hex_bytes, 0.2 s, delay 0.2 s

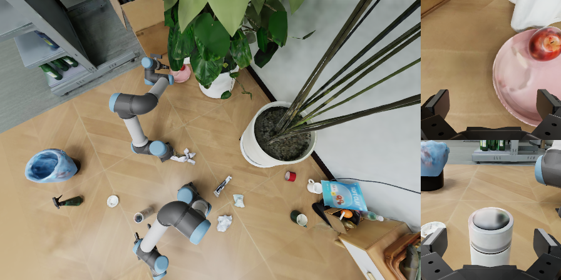R -453 1190 -343, -55 25 80, 82 0 57, 85. L -418 1260 960, 15 85 51, 98 -4 -22, 85. Camera 1437, 0 97 22, 100 0 0

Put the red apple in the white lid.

80080080080080080000084D9179007EF823841010
